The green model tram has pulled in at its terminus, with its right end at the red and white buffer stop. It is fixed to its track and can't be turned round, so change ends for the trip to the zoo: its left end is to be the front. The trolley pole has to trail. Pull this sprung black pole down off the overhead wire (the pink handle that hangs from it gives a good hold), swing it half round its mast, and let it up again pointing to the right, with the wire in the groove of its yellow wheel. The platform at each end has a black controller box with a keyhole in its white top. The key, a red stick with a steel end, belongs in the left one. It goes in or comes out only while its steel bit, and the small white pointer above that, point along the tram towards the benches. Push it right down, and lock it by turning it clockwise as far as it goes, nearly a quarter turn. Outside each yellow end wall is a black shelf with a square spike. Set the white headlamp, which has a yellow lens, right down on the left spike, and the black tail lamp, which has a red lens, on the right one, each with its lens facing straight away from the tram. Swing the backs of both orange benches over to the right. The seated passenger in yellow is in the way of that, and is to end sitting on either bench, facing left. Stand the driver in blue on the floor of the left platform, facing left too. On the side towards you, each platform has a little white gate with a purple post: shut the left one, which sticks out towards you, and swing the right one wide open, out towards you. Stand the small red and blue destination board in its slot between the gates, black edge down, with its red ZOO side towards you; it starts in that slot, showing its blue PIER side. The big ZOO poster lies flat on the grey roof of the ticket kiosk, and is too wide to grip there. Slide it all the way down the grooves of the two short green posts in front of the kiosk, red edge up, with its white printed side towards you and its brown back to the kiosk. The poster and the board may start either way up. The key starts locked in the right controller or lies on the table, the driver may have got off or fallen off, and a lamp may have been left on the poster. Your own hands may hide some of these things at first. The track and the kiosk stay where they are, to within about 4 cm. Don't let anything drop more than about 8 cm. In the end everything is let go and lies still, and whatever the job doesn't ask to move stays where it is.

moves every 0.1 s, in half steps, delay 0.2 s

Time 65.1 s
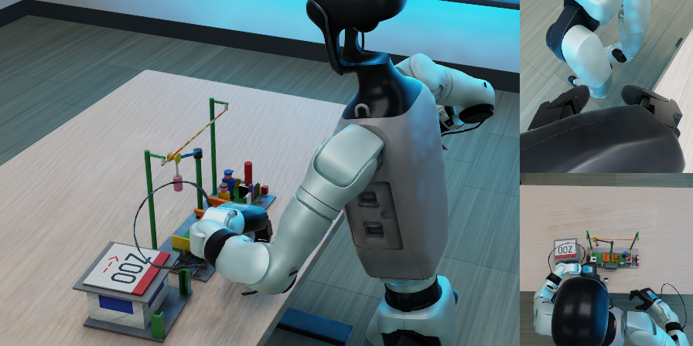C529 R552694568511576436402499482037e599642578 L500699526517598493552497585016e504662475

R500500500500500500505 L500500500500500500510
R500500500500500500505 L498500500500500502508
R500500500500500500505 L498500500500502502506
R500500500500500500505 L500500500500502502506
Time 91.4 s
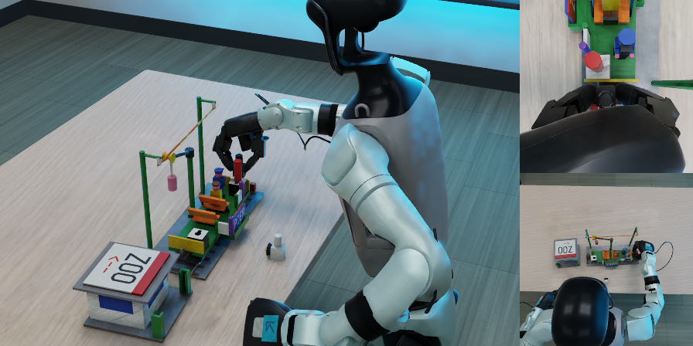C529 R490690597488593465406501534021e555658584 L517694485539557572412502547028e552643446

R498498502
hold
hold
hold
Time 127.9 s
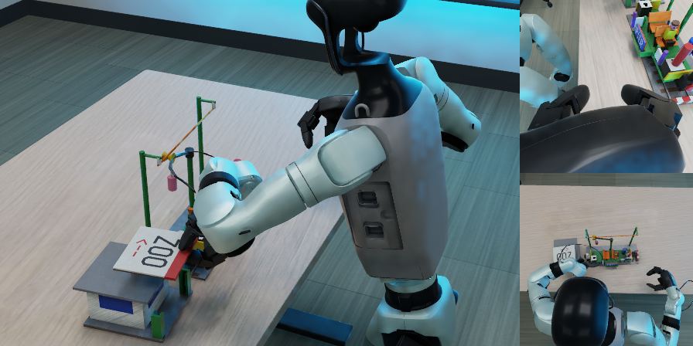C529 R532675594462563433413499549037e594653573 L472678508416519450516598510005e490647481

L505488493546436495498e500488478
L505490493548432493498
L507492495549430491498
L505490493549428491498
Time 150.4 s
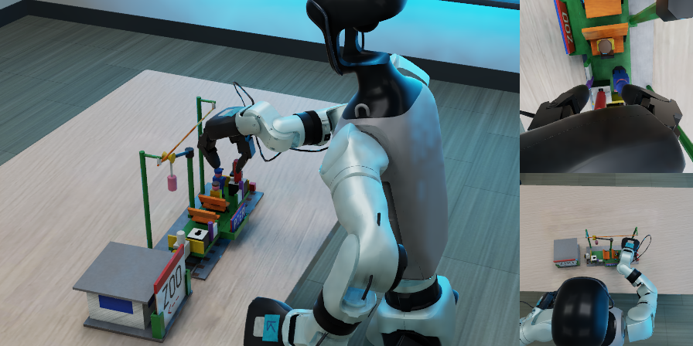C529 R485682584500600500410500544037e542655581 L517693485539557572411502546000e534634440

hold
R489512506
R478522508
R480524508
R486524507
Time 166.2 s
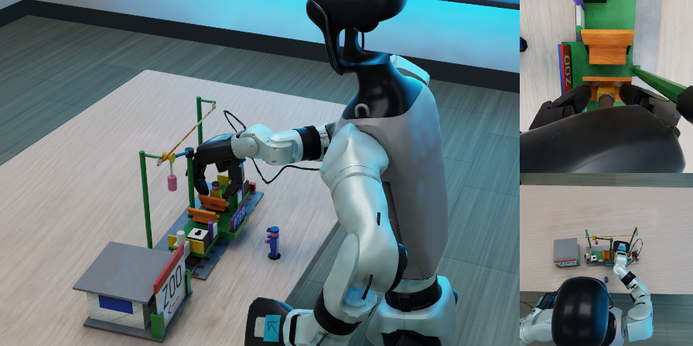C529 R480690571493598483406499533029e542660574 L517694485539557572411502546000e534634440

R500500500500500500483
R500500500500500500483
R500500500500500500483
hold
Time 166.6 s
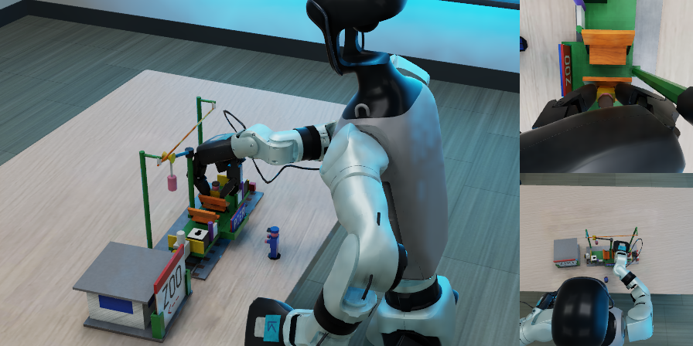C529 R480690571493598483405499532020e543660575 L517694485539557572411502546000e534634440

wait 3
R500488500
R502478500
R502468500
R501464504504498501490
R509470506504494499490
R518476510505490497490
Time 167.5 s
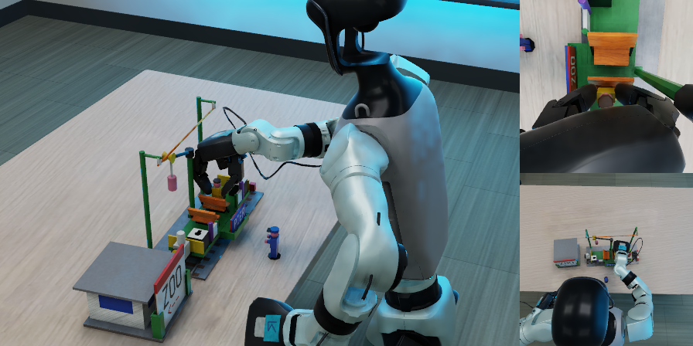C529 R481688571495598482405501531020e543659576 L517694485539557572411502546000e534634440

R525480505505482495490
R531486498506476491490
R528488483504466491490
R526490473504460489490
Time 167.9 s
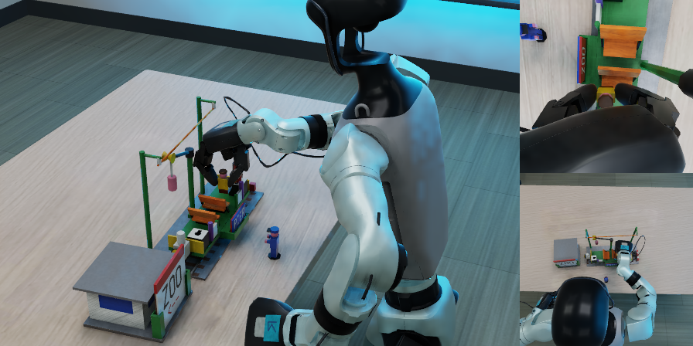C529 R484684573498599483404503527020e544658580 L517694485539557572411502546000e534634440

R519492465504458491490
R514494460505456493490
R507494454505456497490
R501494453504454499490
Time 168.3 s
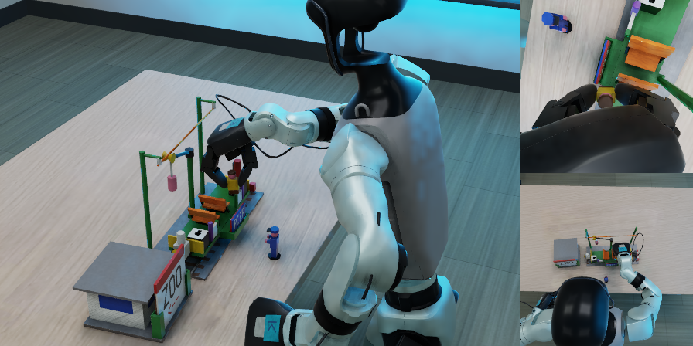C529 R489683568508599487400509503020e547655584 L517694485539557572411502546000e534634440

R500496441505444503490
R498500430505434505490
R498508416505424507490
R498516410505420507490
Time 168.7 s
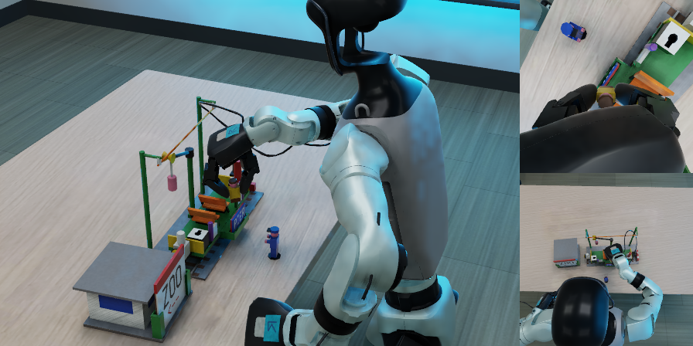C529 R490682559512599493404510473020e546654584 L517694485539557572411502546000e534634440

R504534409503416505490
R511548414501416504490
R526560422495416497490
R537564426489418492490
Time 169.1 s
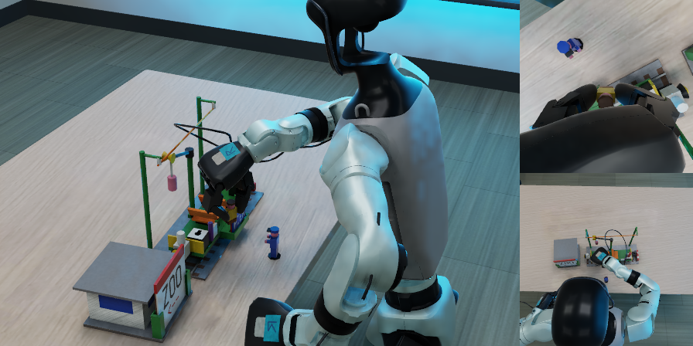C529 R490684546508600500423506436020e542653583 L517694485539557572411502546000e534634440

R555562429481420484490
R566560434476422479490
R549538459483450484490
R523518486492478490490
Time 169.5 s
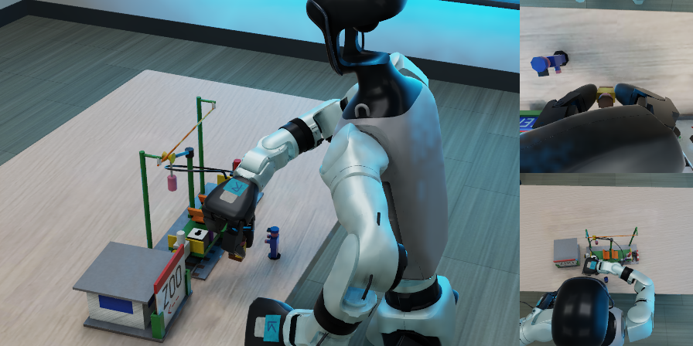C529 R497696532512599498469502405020e535652578 L517694485539557572411502546000e534634440

R504502503
R495498503
R494496501
R492496500
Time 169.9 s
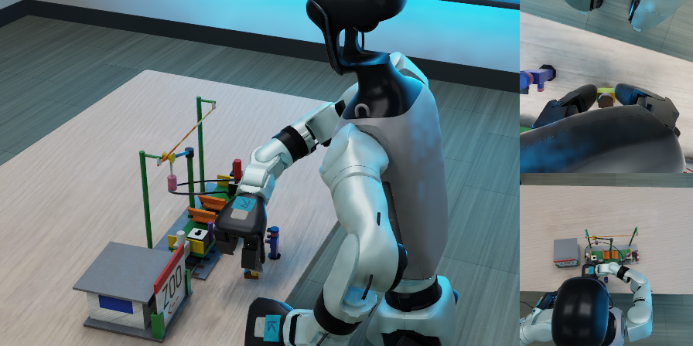C529 R503700528518598495485498401020e532653575 L517694485539557572411502546000e534634440

R494496499
R496496499
R498496498
R498496498
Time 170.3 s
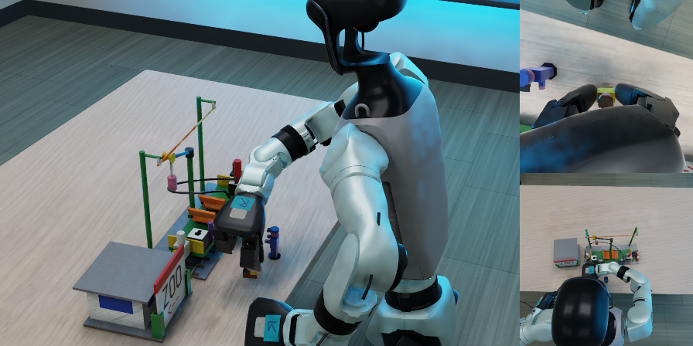C529 R502700528518598495485498401020e532652575 L517694485539557572411502546000e534634440

hold
hold
R500506500
R500512500
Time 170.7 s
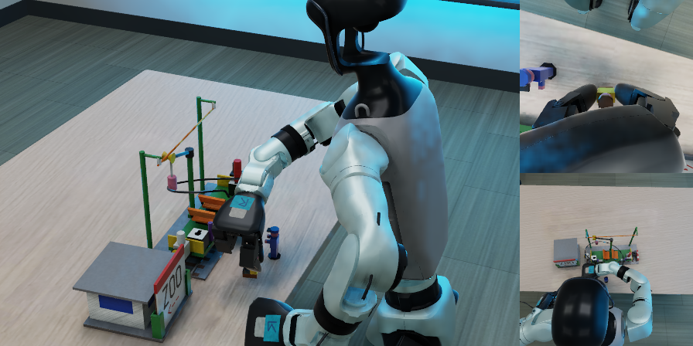C529 R502699528518598495484497401020e532652575 L517694485539557572411502546000e534634440

R500512502
R502518502
R504520503
R504518503
R503518505
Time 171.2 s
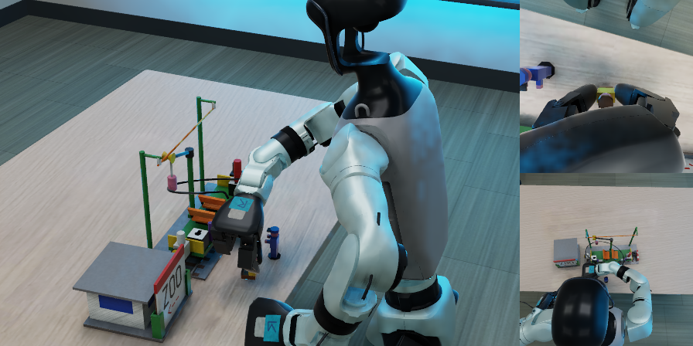C529 R501701528518598494483497401020e532652574 L517694485539557572411502546000e534634440

R504520503
R505518503
R505514505
R505510503
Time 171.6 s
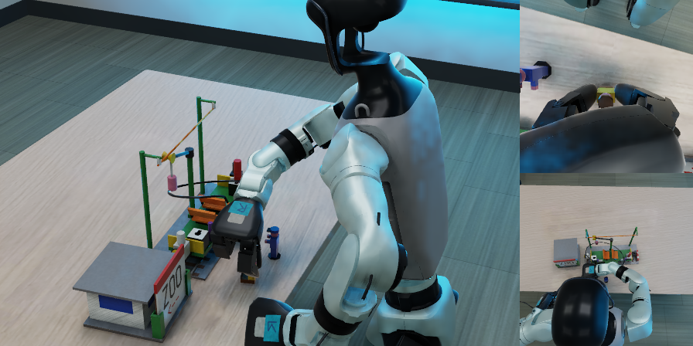C529 R501703528517598494483497401020e532653573 L517694485539557572411502546000e534634440

R505510505
R500500500500500500490
hold
hold
